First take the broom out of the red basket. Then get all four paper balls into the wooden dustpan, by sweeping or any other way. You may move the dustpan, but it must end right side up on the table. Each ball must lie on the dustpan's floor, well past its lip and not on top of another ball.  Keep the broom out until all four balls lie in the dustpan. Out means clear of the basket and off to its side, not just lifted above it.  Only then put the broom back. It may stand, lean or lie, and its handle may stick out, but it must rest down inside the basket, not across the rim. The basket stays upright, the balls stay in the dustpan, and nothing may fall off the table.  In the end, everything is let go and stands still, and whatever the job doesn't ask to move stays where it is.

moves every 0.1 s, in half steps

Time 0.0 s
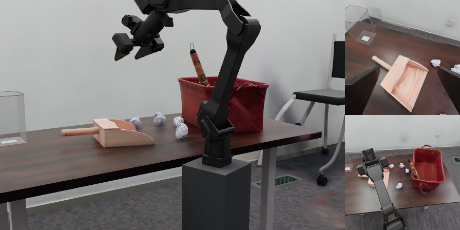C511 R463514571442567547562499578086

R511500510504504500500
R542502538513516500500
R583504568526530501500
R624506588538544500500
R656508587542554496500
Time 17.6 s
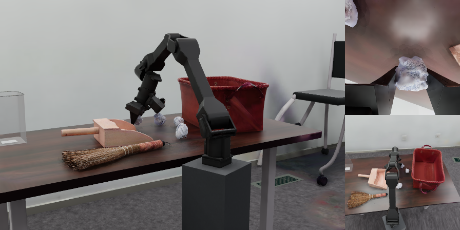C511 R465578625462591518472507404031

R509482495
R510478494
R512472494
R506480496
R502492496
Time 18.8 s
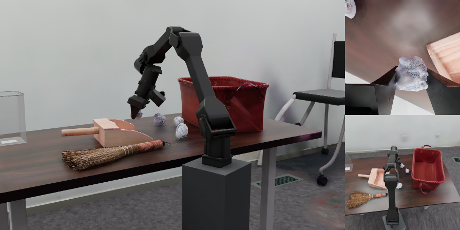C511 R465571616462592512489508401031

R484480399500444487490
R488480395501442489490
R494482402500444491490
R498486421501456494490
R500490449500472496490
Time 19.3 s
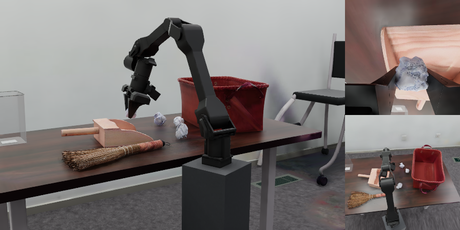C511 R462566594467594496534508406030

R501496479499488497490
hold
hold
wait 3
R492512498
R487520494
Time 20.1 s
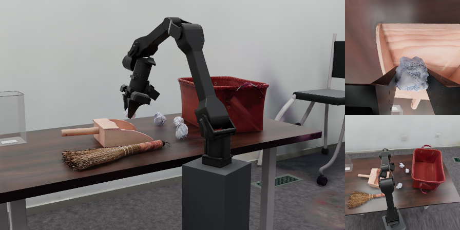C511 R461567592468595495536507407030

R484526492
R487522494
R489522495
R487524494
R486526493
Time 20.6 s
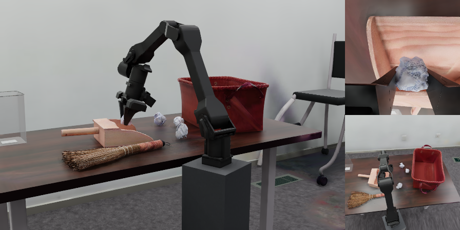C511 R458572590468595495537507407030

R486524493
R486520493
R484520492
R482522491500498500490
R484520492
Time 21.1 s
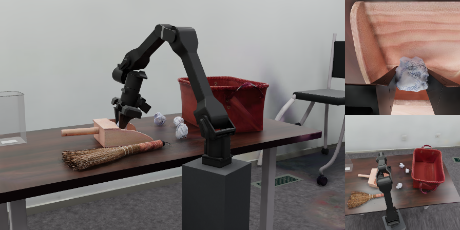C511 R454578589468595495537507408030

R493514497
R498510499
R502504501500502500520
R501502498500500500520
R501500498500500500519
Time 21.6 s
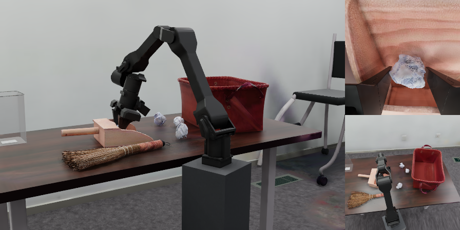C511 R453579588468595494537507407050

hold
hold
hold
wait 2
R504488502
R504478500
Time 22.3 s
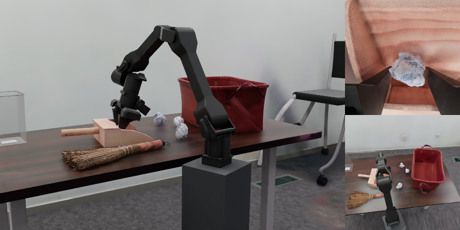C511 R454578588468595494537507407049

R506470501
R505472503
R506474501
R506472501
R506470501
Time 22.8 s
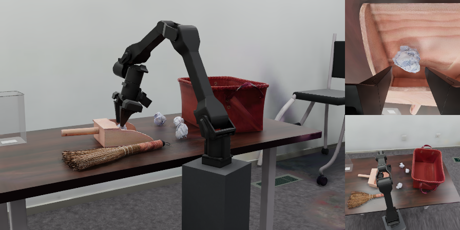C511 R455571588468595495537507407049

R504474502
R504482502500500500526
R502488501500500500526
R500494500500500500515
hold
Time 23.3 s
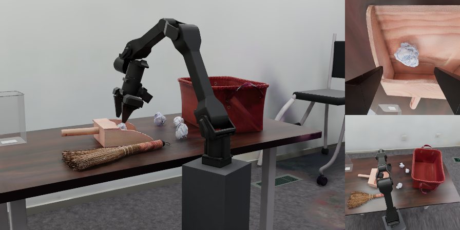C511 R456568589468595494537507407077

hold
hold
R502502505503498499500
R512502517507494494500
R528504533514488489500
R542506551521484483500
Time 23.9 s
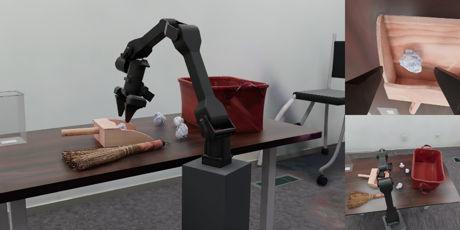C511 R459568593472596499542511410076

R555508562524478478500
R567506569524474474500
R577504575524470467500
R586502574522470464500
R592498572519468460500
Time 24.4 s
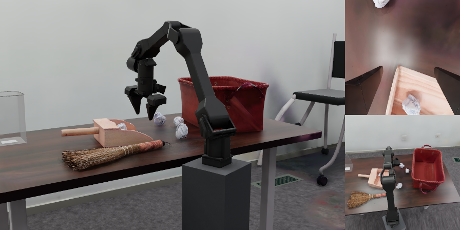C511 R477569610495599514566513426076

R594496567515468459500
R592492562513470460500
R588490553507472461500
R580490542504476464500
R566490534501480470500
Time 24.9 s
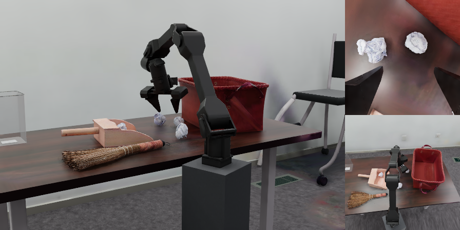C511 R499567624522595523584494446076

R551492524500486476500
R531494515499492484500
R513498506499498493500
hold
hold
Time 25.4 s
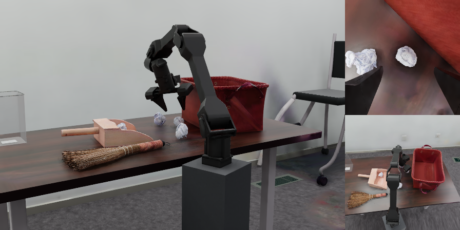C511 R504566626529593524586485451076

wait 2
R503512504500498500495
R507522508500498500495
R509528509
R508524506
R508524506
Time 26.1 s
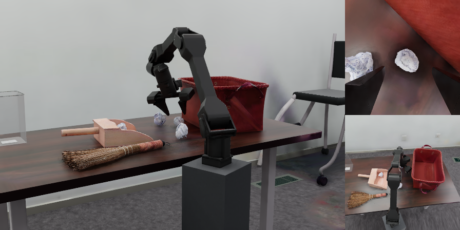C511 R505571628529593524586485451070

R510526507
R509530509
R507524508
R506522505
R506520505
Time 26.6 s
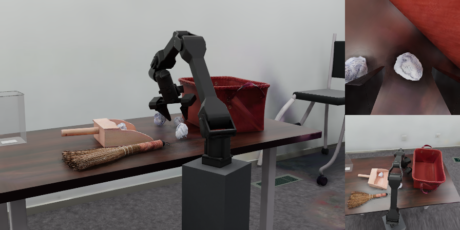C511 R507577629529593524586486451070

R506520505
R506520505
R505514504
R504510502
R504508502
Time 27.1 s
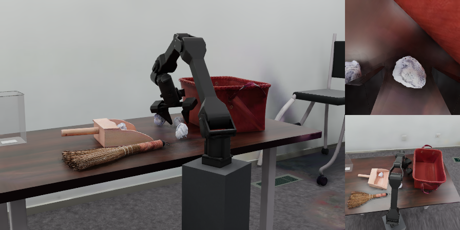C511 R508580631529593524586486451070

R502506501499500502460
R500502500499500502460
R500500500500500500460
R502500501500500500465
R502500501500500500470
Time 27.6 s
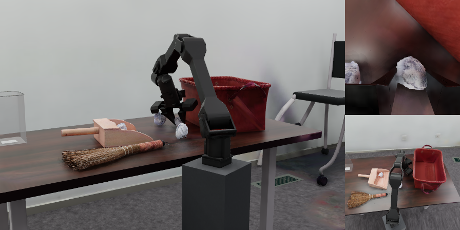C511 R508581631529593524586486451030

R500500500500500500471
R500500500500500500471
R497490496
R494478493
R494478495
R492478494
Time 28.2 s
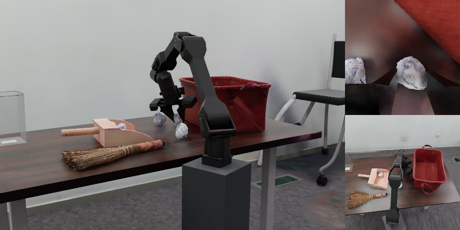C511 R507578630528593524586486451030

R493476492
R494478495
R496488498
hold
hold
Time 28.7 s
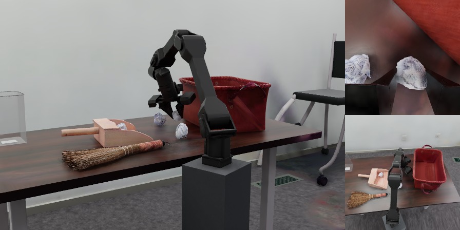C511 R506574629529593524586486451030

hold
R497500496
R487502490499504502490
R472502475500510504490
R457502464498514508490
R445502452498518510490
R439502442498522510490
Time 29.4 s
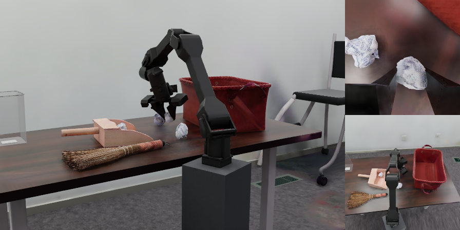C511 R497575621527594520581489442030

R434502433498524510490
R434500424496526509490
R437500419496528509490
R439498413497530507490
R445498412496530505490
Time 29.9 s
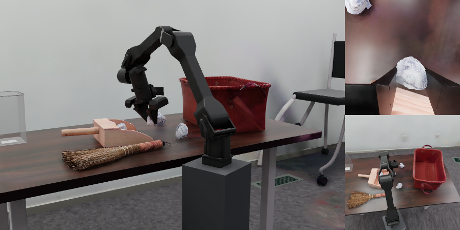C511 R481574602525596512565493425030

R452496411495530502490
R460496412496530500490
R466496417498528499490
R473494423498526499490
R480494435498522499490
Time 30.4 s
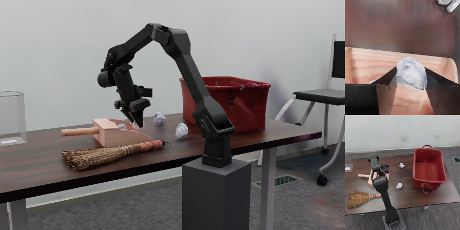C511 R472572581527596504545491411030

R486494447499518497490
R489496462499514497490
R495498478501508498490
R498500490
hold
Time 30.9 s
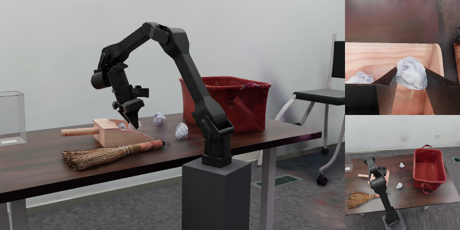C511 R470572574529596502537491408030

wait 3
R494508499
R486518498
R484520497
R484522497
R484524497499502502490
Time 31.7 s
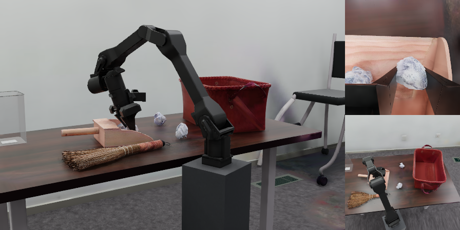C511 R467576574529596502538491408030

R487522496
R494514499
R497510501
R500506500500500500520
R501504498500500500520
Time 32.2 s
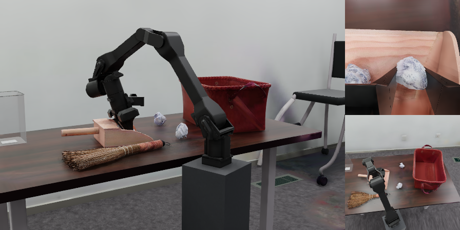C511 R466579573529596502537491408039

R500500500500500500519
hold
hold
hold
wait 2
R498488499
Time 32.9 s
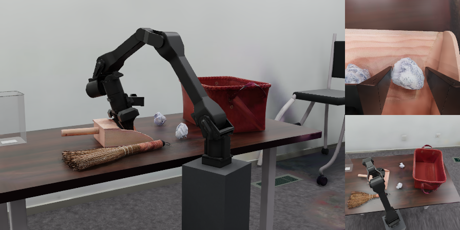C511 R466578573528596502537491408049

R496478498
R494472499
R494474499
R494474499
R494472499
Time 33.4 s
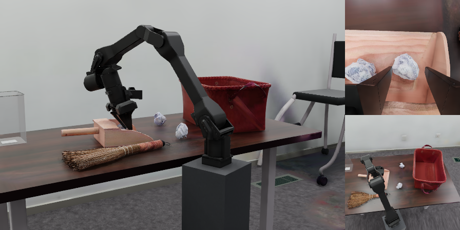C511 R464572573529596502537491408049

R494470499
R496474500
R497484501500500500527
R498490499500500500527
R498496499500500500515
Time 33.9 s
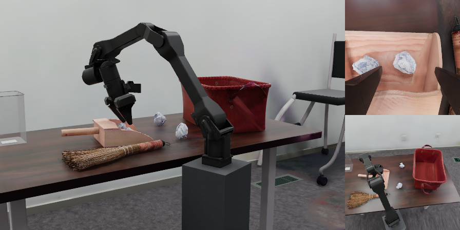C511 R463568573529596502538491408078

hold
hold
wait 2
R510498507
R535494519498504504500
R570490535500506509500
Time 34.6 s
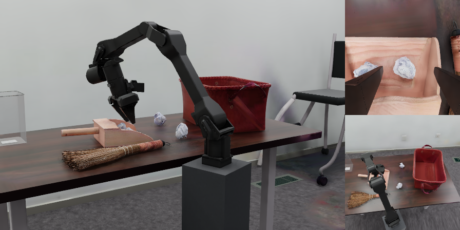C511 R468567576527596501536491407076

R598490545501508512500
R618492541503510512500
R628496530506510512500
R626500518506508510500
R613504505506508510500
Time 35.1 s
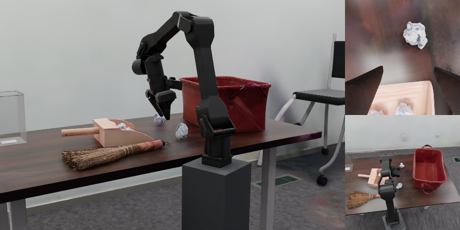C511 R498565583518598503528498404076

R588506497507506508500
R555506495505504504500
R521502497
hold
hold
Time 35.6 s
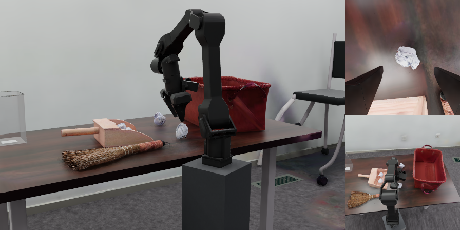C511 R507566582515599505526501404076

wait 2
R502512501
R504524502
R505530503
R504522502
R504522502
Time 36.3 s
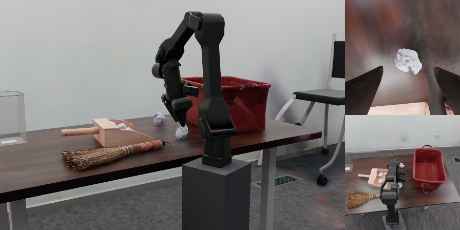C511 R508571583514599505526501403076

R504526502
R505530503
R504522502
R502520501
R504520502
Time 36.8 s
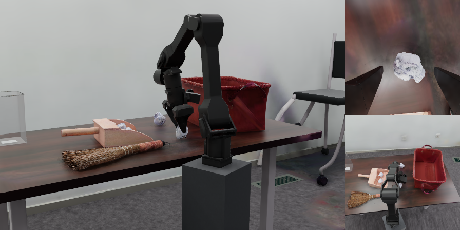C511 R509576583514599505526501403076

R504522500
R504518500
R500512500
R500510500
R502508501
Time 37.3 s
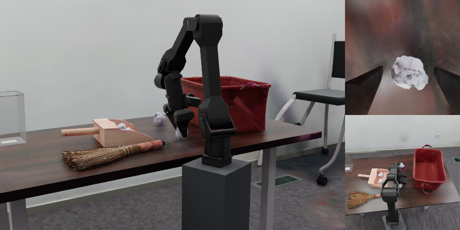C511 R509580583514599505526501403076

R502506501500500500460
R500502500500500500460
R501502498500500500460
R501502498500500500460
R500502500500500500465
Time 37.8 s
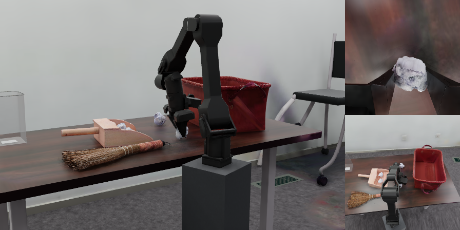C511 R510580583514599506526502403035

R500502500498500499466
R500500500498500499466
R498488499
R496476498
R496480498
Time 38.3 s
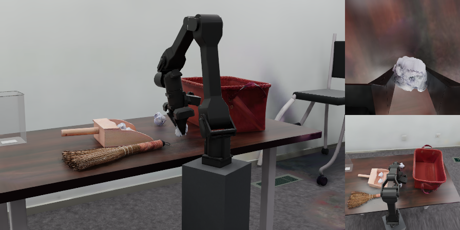C511 R509578583515599505527501404035

R496480498
R494476499
R496480500
R498492499
hold
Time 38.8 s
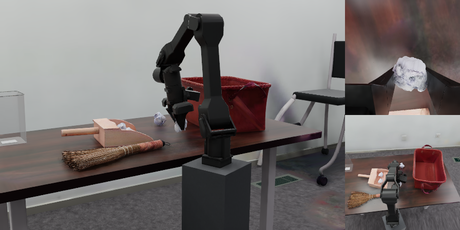C511 R509574582515599505527501404034

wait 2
R484498501500498500490
R442494501502492501490
R395492492500486500490
R370492480500484500490
R377494475500486500490
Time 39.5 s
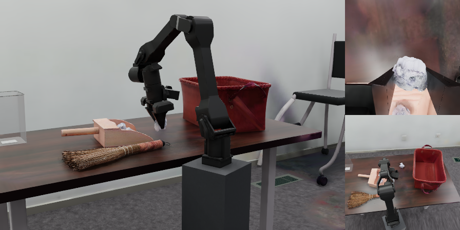C511 R488573581514599507535501407034

R415496477500492500490
R465500490
R495502497
hold
hold
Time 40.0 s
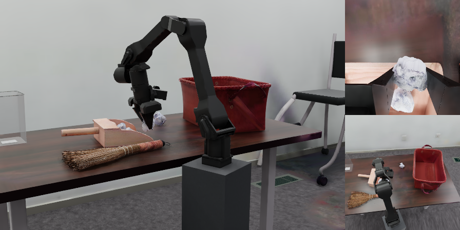C511 R481572578514599507537501407034

hold
R497512501
R493522501500498500490
R491530500
R494520499
R488512497500498500490
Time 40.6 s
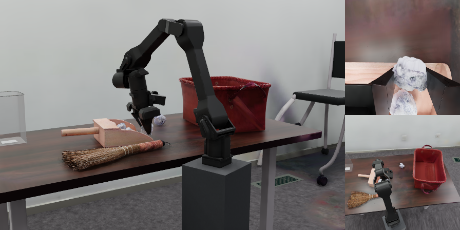C511 R479577579514599507538501408033

R479508492
R477508491500498500468
R475502492500500500468
R473498492500500500468
R472498489
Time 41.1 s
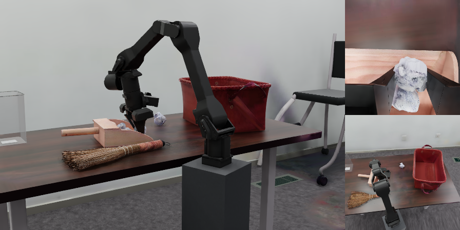C511 R473578577514599507540501408032

R482498491
R482498491
R477498489
R473498487
R482498491
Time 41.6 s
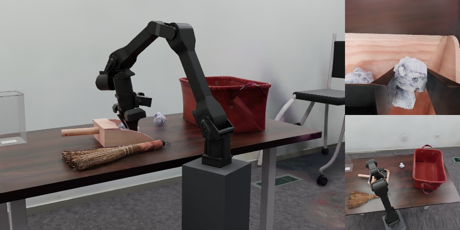C511 R468578574514599507540501408032

R481498493
R477498489
R470498488
R481498493
R500506500
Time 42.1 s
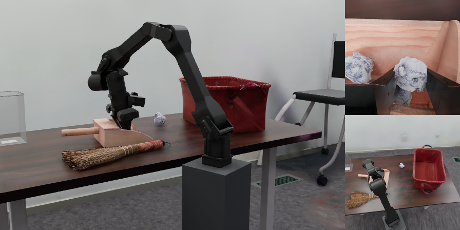C511 R463577572514599507540501408032

R515516505
R512514503500500500522
R502504501500500500522
R500500500500500500521
R502500501
